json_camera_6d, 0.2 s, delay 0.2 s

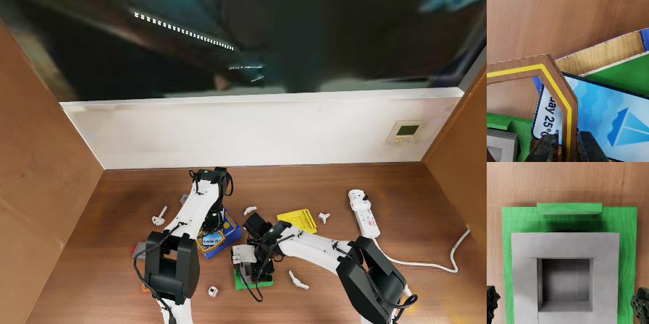R 33 358 802, -31 68 66, -12 -72 69, 88. L -118 231 802, -17 73 66, -25 -68 69, 8. Camera 882, -3 -69 -72
{"right": {"position": [0.033, 0.358, 0.802], "rotation": [-0.944, -0.135, -0.301, -0.117, -0.718, 0.686], "gripper": 0.088}, "left": {"position": [-0.118, 0.231, 0.802], "rotation": [-0.953, 0.045, -0.298, -0.248, -0.683, 0.688], "gripper": 0.008}}

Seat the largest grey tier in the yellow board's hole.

{"right": {"position": [0.032, 0.361, 0.805], "rotation": [-0.945, -0.134, -0.298, -0.115, -0.717, 0.688], "gripper": 0.088}, "left": {"position": [-0.118, 0.231, 0.802], "rotation": [-0.954, 0.046, -0.298, -0.247, -0.683, 0.687], "gripper": 0.000}}
